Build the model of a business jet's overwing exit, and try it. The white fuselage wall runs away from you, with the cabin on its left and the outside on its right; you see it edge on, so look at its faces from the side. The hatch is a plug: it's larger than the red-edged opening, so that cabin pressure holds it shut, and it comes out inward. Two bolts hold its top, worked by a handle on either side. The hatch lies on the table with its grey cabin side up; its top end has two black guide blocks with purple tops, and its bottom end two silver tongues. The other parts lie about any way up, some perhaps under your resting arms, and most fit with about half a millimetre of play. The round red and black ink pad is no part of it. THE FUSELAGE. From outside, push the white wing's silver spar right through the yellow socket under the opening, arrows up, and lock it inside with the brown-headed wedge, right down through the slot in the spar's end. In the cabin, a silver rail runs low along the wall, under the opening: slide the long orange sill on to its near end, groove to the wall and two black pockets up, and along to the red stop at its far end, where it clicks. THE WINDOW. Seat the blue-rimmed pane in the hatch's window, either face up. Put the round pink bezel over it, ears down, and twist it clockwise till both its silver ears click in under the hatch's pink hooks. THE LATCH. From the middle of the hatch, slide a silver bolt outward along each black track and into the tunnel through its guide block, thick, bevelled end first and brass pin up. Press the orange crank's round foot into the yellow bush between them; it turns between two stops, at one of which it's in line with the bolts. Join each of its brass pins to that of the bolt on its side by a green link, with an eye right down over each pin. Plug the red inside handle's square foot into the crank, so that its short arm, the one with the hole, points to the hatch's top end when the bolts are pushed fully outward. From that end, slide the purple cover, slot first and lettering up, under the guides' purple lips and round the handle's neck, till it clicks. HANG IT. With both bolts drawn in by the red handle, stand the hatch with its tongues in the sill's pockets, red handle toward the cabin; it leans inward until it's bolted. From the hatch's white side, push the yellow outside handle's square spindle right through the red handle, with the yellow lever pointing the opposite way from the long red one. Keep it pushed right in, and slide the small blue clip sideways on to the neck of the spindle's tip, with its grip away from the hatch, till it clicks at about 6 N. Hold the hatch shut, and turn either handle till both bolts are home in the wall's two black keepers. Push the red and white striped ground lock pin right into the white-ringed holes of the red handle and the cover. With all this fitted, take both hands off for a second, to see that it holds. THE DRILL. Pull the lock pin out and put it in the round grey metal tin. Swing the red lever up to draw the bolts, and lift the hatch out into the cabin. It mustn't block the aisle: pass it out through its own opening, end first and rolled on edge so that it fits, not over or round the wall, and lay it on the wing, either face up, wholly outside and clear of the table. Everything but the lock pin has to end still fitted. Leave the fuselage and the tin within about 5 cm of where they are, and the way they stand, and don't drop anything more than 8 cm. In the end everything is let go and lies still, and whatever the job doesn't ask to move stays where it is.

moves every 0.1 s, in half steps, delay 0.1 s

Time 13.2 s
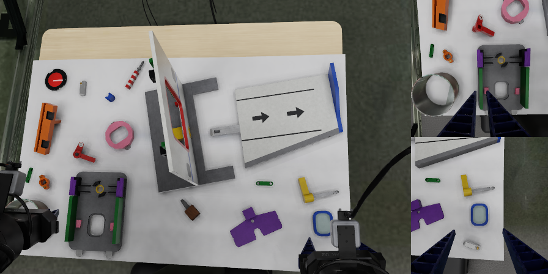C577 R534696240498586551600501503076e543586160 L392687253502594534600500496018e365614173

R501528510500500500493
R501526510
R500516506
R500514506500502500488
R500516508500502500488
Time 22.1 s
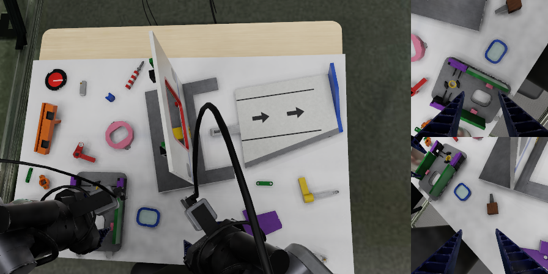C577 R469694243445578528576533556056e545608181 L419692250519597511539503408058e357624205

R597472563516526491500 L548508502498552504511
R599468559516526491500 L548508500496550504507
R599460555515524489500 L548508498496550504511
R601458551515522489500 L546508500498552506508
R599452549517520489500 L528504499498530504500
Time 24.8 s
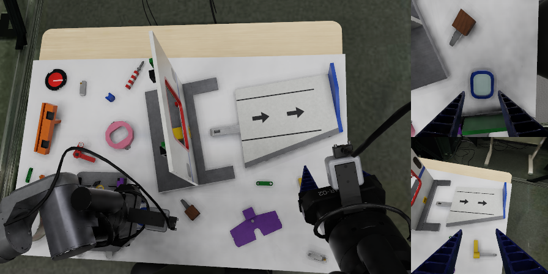C577 R527665273483566573597500522056e551583166 L435708250519598498485500401056e367629225

L502510498
L502512498
L502514498
L502514498
L502510496
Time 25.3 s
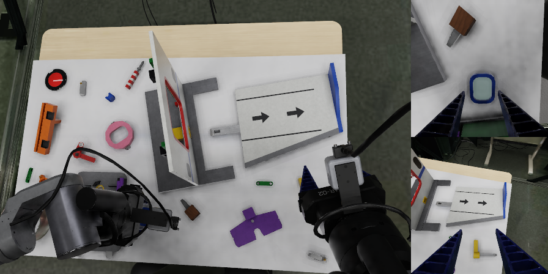C577 R527665273483566573597500522056e551583166 L436711250519598498485500401056e368629225

L500504498
hold
hold
hold
L500500498500500500460
L500500498500500500460
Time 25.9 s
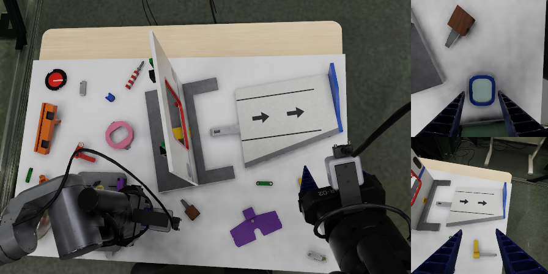C577 R527665273483566573597500522056e551583166 L436712250518598498485500401049e368629225

L500500500500500500460
L500500500500500500461
L500500500500500500461
L500500500500500500461
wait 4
L498470500
L498438500
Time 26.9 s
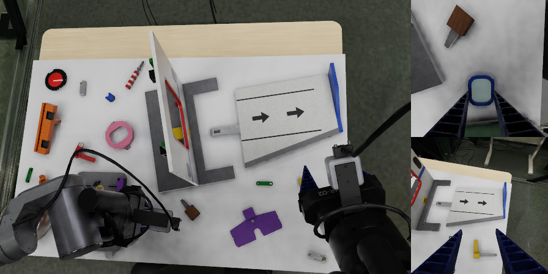C577 R527665273483566573597500522056e551583166 L436711250518598497485500401041e368629224

L492432500500484500490
L482442501500468500490
L470458498500456500490
L464466496500448500490
L464480494500446500490
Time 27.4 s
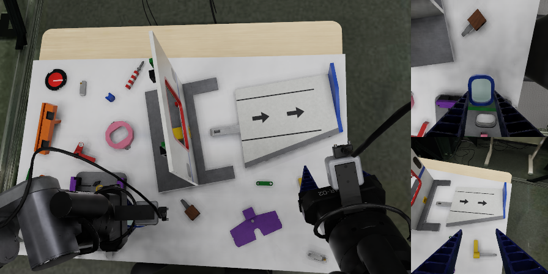C577 R527665273483566573597500522056e551583166 L431698249518598502511500401041e365628219

L466488494500446500490
L464496492500446500490
L464498494500446500490
L464498494498446500490
L466498494498446500490
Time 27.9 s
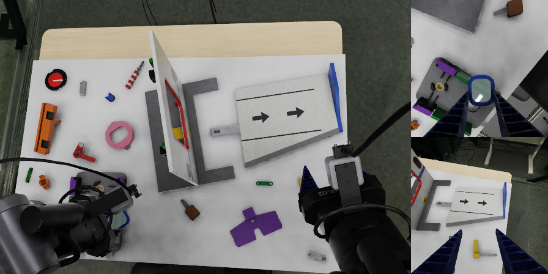C577 R527665273483566573597500522056e551583166 L423696248515598509553500415041e363627206

L466498494500444500490
L466500494500444500490
L468500494500446500490
L466500494500446500490
L466502494498446500490
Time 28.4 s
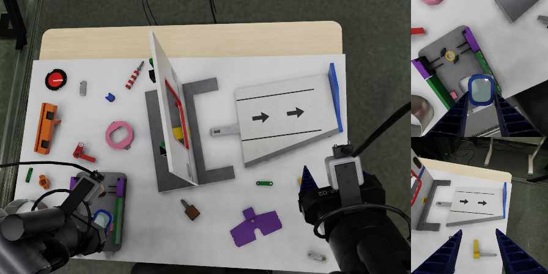C577 R527665273483566573597500522056e551583166 L413696246508599515590500456041e366625191

L466506496498446500490
L470516496500452500490
L474528495500460500490
L484546495500478502490
L492560498500494502490
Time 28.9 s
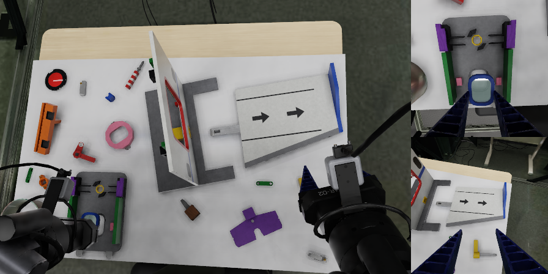C577 R527665273483566573597500522056e551583166 L407700244501599517600499495041e371623183

L498540496e489502513
L500512498e487502513
hold
hold
hold
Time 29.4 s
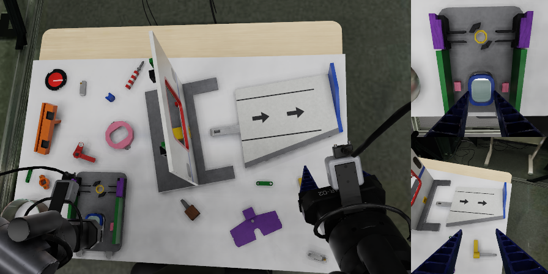C577 R527665273483566573597500522056e551583166 L406707244500599517600500497041e370623184

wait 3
L500506500
L500512500
L498514498498500500490
L500508498
hold
hold
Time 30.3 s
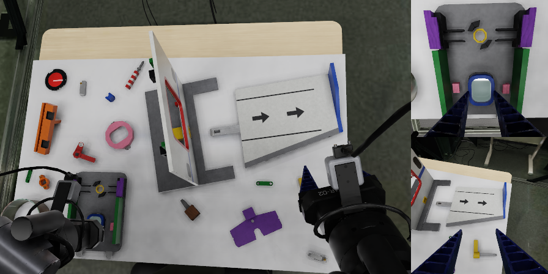C577 R527665273483566573597500522056e551583166 L406708243501599516600500496041e370624184

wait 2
L498502502
L498504502
L500506500
L500508500
L500508500e489502511
L500500500
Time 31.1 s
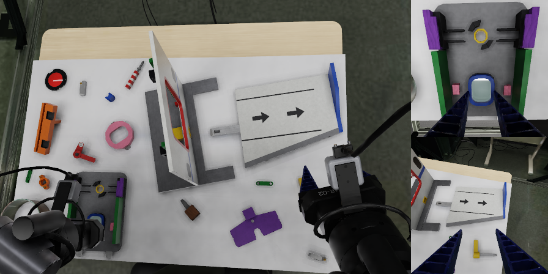C577 R527665273483566573597500522056e551583166 L406710244501599516600500497041e370624184

L500500500
hold
hold
hold
hold
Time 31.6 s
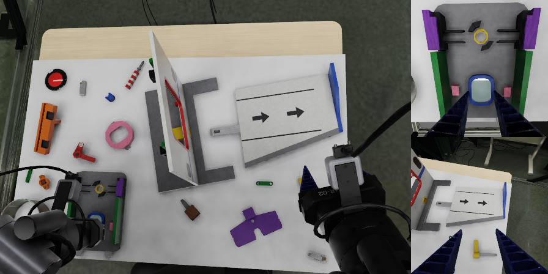C577 R527665273483566573597500522056e551583166 L406710244500599516600500497041e369624186

L502500498500498500514
L500500500500498500506
hold
hold
hold
hold
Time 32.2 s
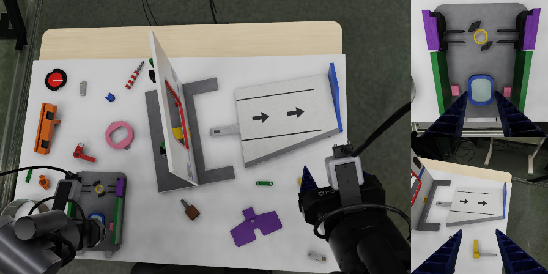C577 R527665273483566573597500522056e551583166 L406710244500599516600500497047e369624186

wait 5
L500500498500500500495
L500500498500500500495
L500500498500500500494
L500500500500500500494
L500500500500500500495
L500500500500500500495
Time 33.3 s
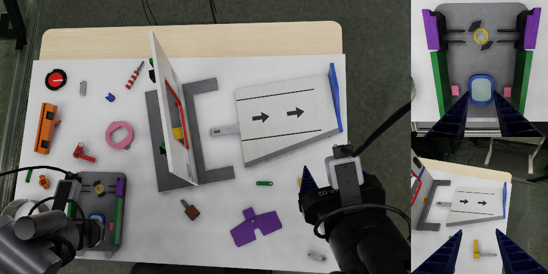C577 R527665273483566573597500522056e551583166 L406710244500599516600500497041e369624186

L500500500500500500507
hold
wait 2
L500500498
L500502494
L500502494
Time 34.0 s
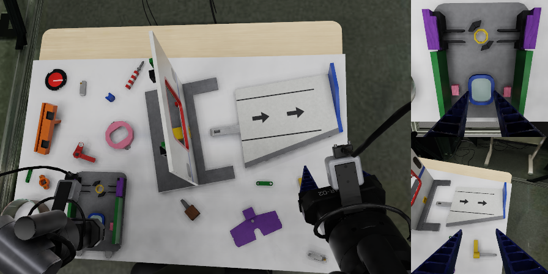C577 R527665273483566573597500522056e551583166 L406710244500599516600500497041e369624186

L500500496
L500500496
L500502496
L500502496
L500500496
L500500496
L500502496
L500502496
L500500496
L500500496
L500502496
L500502496
L500500496
L500500496
L500502496
L500502496
L500500496
L500500496
L500502496
L500502496
L500500496
L500500496
L500502496
L500502496
L500500496500502500514
L500500496500502500506
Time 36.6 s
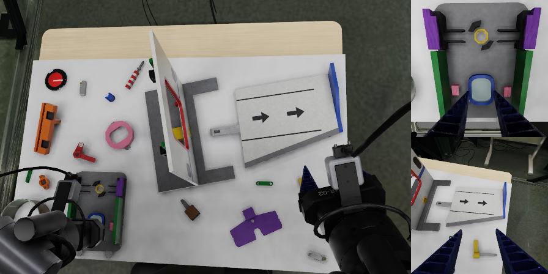C577 R527665273483566573597500522056e551583166 L406710244500599517600500497043e369624185

hold
hold
hold
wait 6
L500480496
L500460492
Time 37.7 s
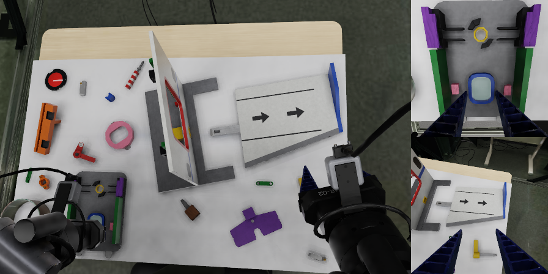C577 R527665273483566573597500522056e551583166 L406709243501599516600500497048e368624186

L505454514498502500505
L510456538496506500505
L513468567498510500514
L514482577498512500511
L512492572496510502506
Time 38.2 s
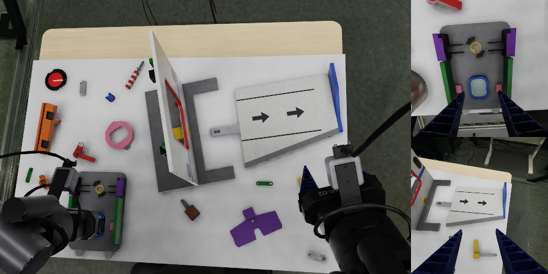C577 R527665273483566573597500522056e551583166 L408700250501599513600500491059e369627193

L512492570496510502511
L514490573496512500511e501514596
L512490572496510500507e497506596
L508490574496510504512
L510490572494512502511
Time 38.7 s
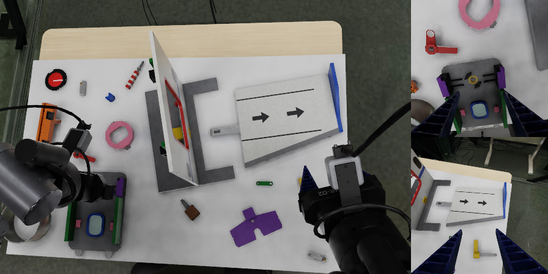C577 R527665273483566573597500522056e551583166 L411698267501600508598500480075e371631214

L514490569496510500506
L512490570496510502511e501484590
L513490567494512502511e499476594
L506490570498510502507
L506496542498506500500
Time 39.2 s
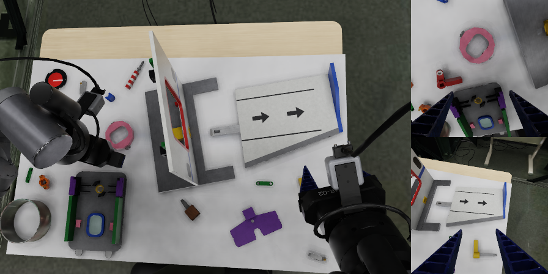C577 R527665273483566573597500522056e551583166 L414696284501600504595500470093e373628235

L506496532498504500511
L510494532496506500510e497476550
L510492536498504500506e493472552
L500494532
L503498520498504502500
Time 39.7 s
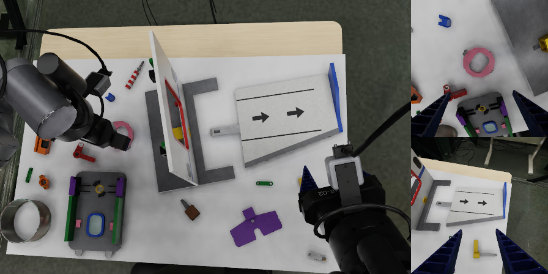C577 R527665273483566573597500522056e551583166 L415695292501600501594500466103e374624246

L503498518
L507496516e497484526
L507496516500502498500e493482526
L501496518
L503498514498502500500
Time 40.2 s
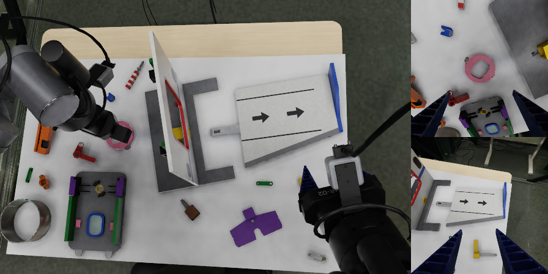C577 R527665273483566573597500522056e551583166 L416694296501600501593499463103e374621251

L502498508
L504498504
L504498502
L504498502
L504498502
hold
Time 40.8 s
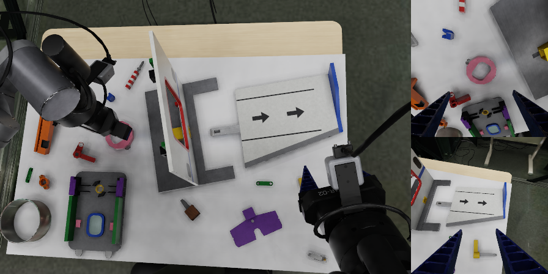C577 R527665273483566573597500522056e551583166 L416694297501600500593499463103e375620253

hold
hold
L500524502502502500490
L500548502502502502490
L498538494500502502493
L498534492498502502487
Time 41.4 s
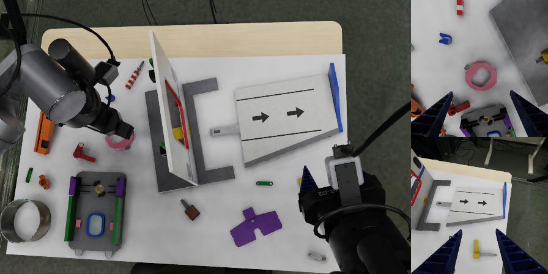C577 R527665273483566573597500522056e551583166 L417699298501600501592500462094e376620252

L498536498500500500488
L498538496500500502493
L498524498
L498520496e500496504
L498520498e498496506
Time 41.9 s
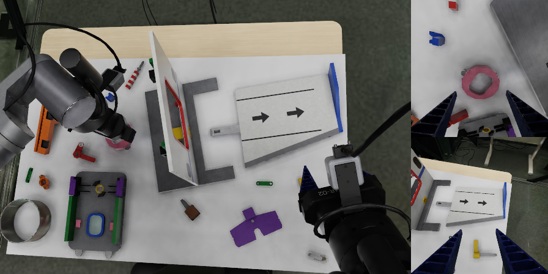C577 R527665273483566573597500522056e551583166 L417706297501600501592500461082e378621252

L494518500
L496510500
L498510500
L500512500
L498516498
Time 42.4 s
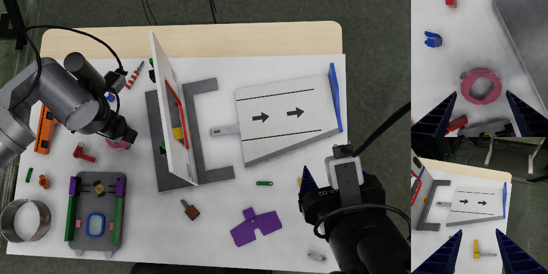C577 R527665273483566573597500522056e551583166 L417709298500600501592500462082e379621252

L500514500
L500508500
hold
hold
hold
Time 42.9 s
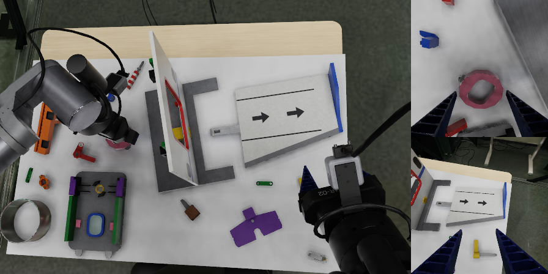C577 R527665273483566573597500522056e551583166 L417711297500600501592500462082e380621252

L500502500500502500460
L500502500500502500460
L500500498500500500460
L500500498500500500460
L500500498500500500460
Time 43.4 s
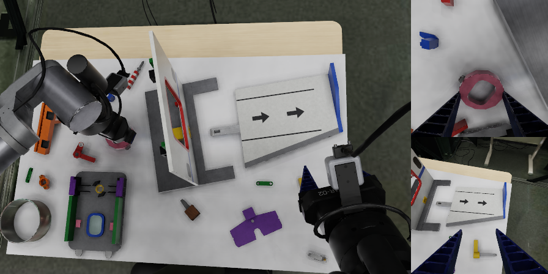C577 R527665273483566573597500522056e551583166 L417712298500600501592500461068e380621252

L498500498500500500460
hold
L496502498
L496502498
L496502498
L496502498
L496502498
L496502498
L496502498
hold
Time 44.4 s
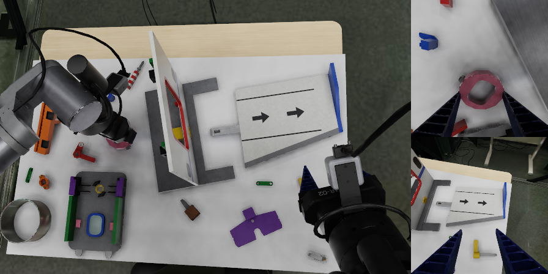C577 R527665273483566573597500522056e550583166 L417711298500600501592500461068e379621252

hold
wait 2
R470510465500494500500 L500470498
R443522433500488500500 L500440496
R424530416498484504495 L501432482500482498490
R422528420498484502495 L496440462500466498490
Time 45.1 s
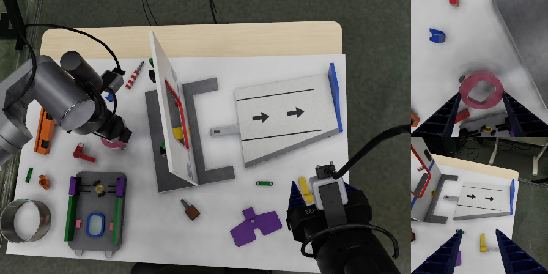C577 R519667265479566572596500528056e547582162 L416704296500600501593501463068e376621251

R415534434498482502490 L491456442500456498490
R405536447500480504493 L491466436502450498490
R402538469500478502489 L488482430500448500490
R399540483500476502492 L488490430500446500490e467512446
R394538497500474502488 L490496430500446498490e465508446
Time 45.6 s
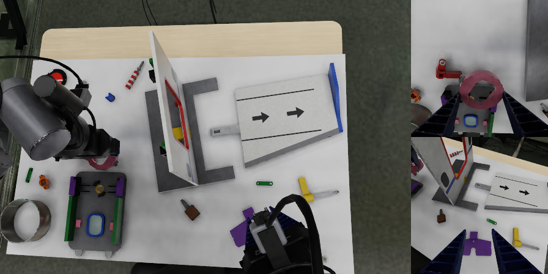C577 R497676252465565567589501546041e541585158 L413696281499600501600501507068e369625239

R396542499500476502492 L488498430502450498490
R394538503502476502489 L488500427500448500490
R396540501500474502492 L486498427500446500490
R394540503500474502489 L490498430500448498490e478500431
R396540505502474500492 L490498428500448498490e478496431
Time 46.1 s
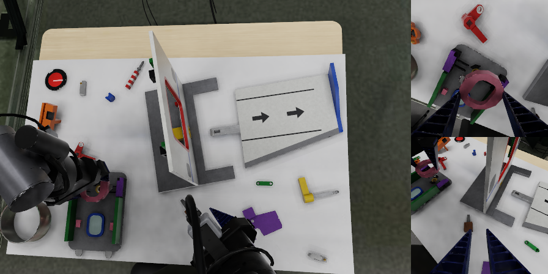C577 R470686252450565558577501564024e536603166 L410696263499600501584500554068e363628221

R396540511500476500489 L488498430500448498490
R399540519500476500492 L490498426500448498490
R404538537502476502492 L491510438500452498490
R408538547502476502500 L495520446500458498490
R418536550502480500492 L496540468500476500490e500492464
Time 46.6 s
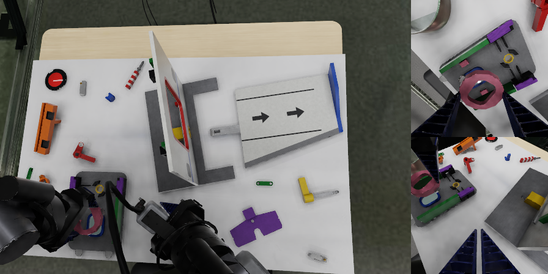C577 R444696257438564547561501579007e528620182 L407697247499600501552500585068e361626202

R424536546500484500495 L501556486498492498490e500498492
R444538535500490498500 L498538498
R459536526 L500512500
R473530515 L504498504
R481522511 L504498504
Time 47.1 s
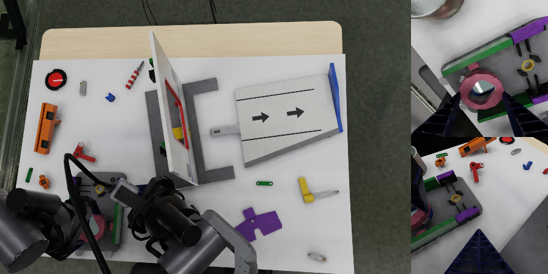C577 R429705267435564541553500585000e520629198 L406705243499600500546500589068e361625198

R492512506 L504498504
R498504502 L504498504
L504498504
L504498502
hold
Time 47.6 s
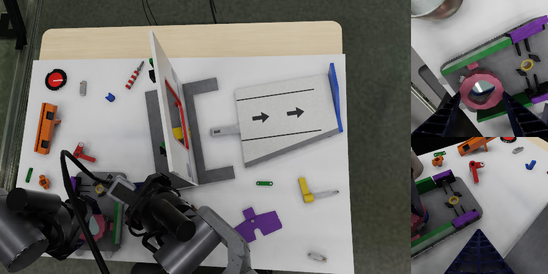C577 R427707268435564541553500585000e517630200 L407705244499600500546500589068e361625198

hold
L502506502
L502512502502502500490
L500510502
L500504500
hold
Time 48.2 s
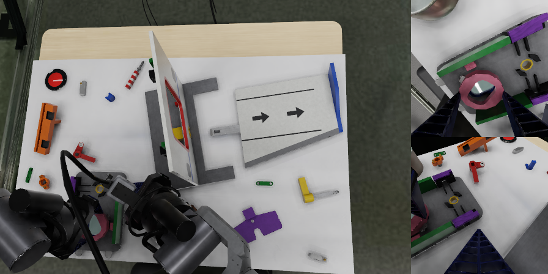C577 R427707268435564541553500585000e517630200 L407706244500600501546499589068e361625198

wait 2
L498504500
L496504502
L496506502
L498506502
L498506500
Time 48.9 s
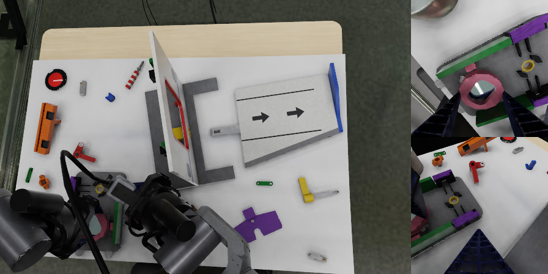C577 R427707268435564541553500585000e517630200 L407707244500600501547499588068e361625198

L498506500
L498506500
L498506500
L500504500
hold
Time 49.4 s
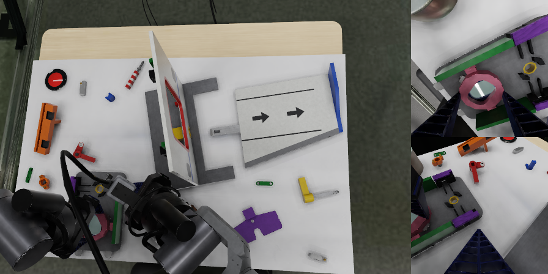C577 R427707268435564541553500585000e517630200 L407709244500600501547499589068e361625199

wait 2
L500502500500512500490
L500502500500520500490
L498502500500522500490
L498502500500524502490
L496502500500524502490
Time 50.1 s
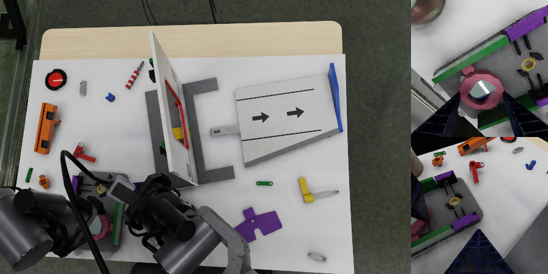C577 R427707268435564541553500585000e517630200 L407709244500600501558499581068e360625201

L496502500500522500490
L494502500500522500490
L494502500500524502490
L496502500500524502490
L496502500500522502490
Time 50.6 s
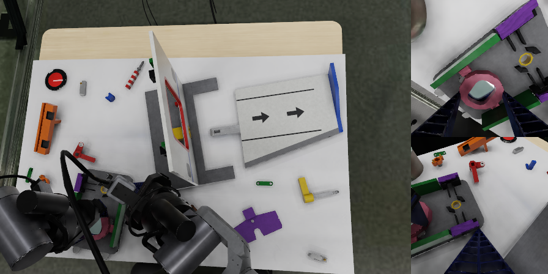C577 R427707268435564541553500585000e517630200 L407709244500600502574499567068e357624205

L496502500500522500490
L496502500500524500490
L496502500500524502490
L498502500500522502490
L498502500498522500490
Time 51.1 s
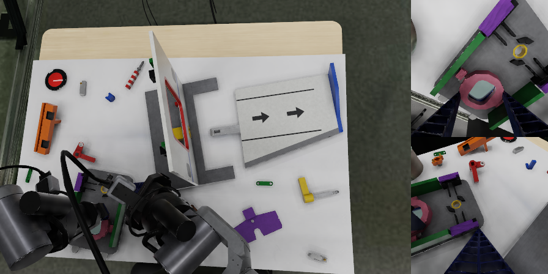C577 R427707268435564541553500585000e517630200 L407709244500600502586499551068e355624208

L498502500498524500490
L498502500500524500490e498498504
L500502500502522500490e498500502
L500502500500512500490
hold
